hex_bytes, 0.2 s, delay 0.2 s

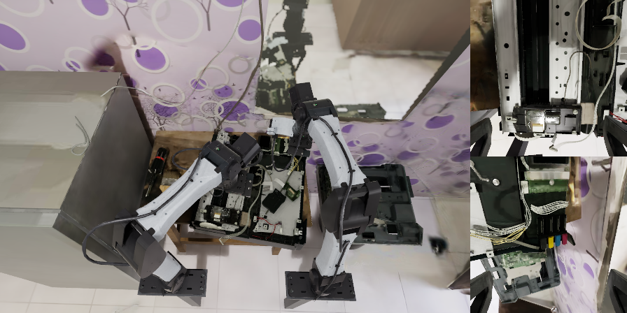R 205 753 548, 9 93 36, 17 -37 91, 97. L -29 766 381, -2 97 25, 98 7 -17, 97. Camera 965, -1 84 53, 100 1 0

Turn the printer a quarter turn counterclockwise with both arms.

done
